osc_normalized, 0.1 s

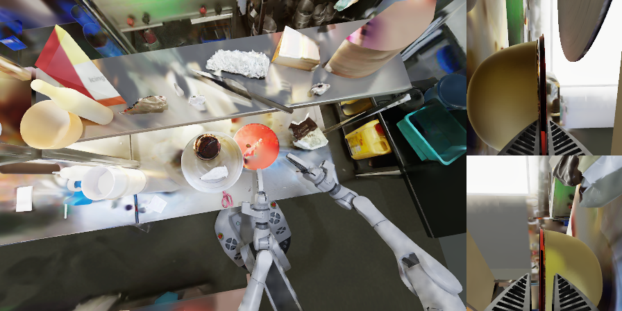R 433 -379 123, 92 38 -3, -2 -1 -100, 26. L 447 -206 123, 88 -48 1, -2 0 100, 6. Camera 483 -86 920, 12 -6 -99, -50 -87 -1

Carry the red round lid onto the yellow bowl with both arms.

[-0.017, -0.005, -0.006, 0.000, 0.000, 0.000, 0.53, 0.000, 0.000, 0.000, 0.005, 0.005, 0.000, 0.54]
